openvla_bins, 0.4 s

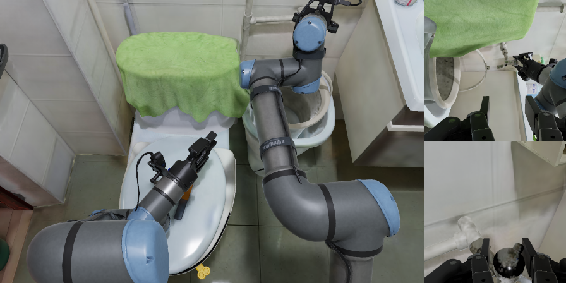R 338 -394 1069, 33 -44 84, 92 34 -18, 37. L 0 -6 958, 60 -71 37, 0 -47 -89, 40. Camera 1523, 0 -47 -88

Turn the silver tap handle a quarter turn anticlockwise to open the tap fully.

125 127 128 128 105 84 108 128 128 128 128 128 128 118
